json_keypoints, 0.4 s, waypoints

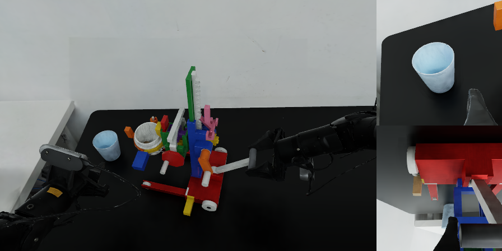R 356 -120 135, 20 74 -65, -97 26 0, 68. L 331 270 172, 86 -15 -48, -27 -95 -19, 33. Camera 20 25 635, 68 3 -73, -1 -100 -4
{"right": {"points": [332.0, -207.9, 213.2, 398.1, -131.1, 135.4, 313.5, -108.2, 135.5]}, "left": {"points": [227.4, 288.1, 229.0, 324.0, 244.9, 166.7, 338.2, 294.8, 176.5]}}

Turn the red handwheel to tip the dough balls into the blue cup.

{"right": {"points": [332.0, -207.9, 213.2, 378.3, -125.8, 135.4, 333.2, -113.6, 135.5]}, "left": {"points": [222.7, 290.8, 228.8, 318.8, 249.4, 164.2, 333.3, 299.7, 175.7]}}
